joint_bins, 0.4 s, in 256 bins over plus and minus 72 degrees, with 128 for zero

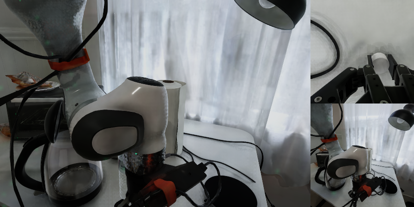R joints -1 14 -22 -153 19 165 -101, 359 -190 26, -1 -1 -100, -86 51 0, 27. Camera 56 -310 440, 90 29 -33, 32 -95 4

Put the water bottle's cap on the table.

127 128 129 128 128 128 128 52
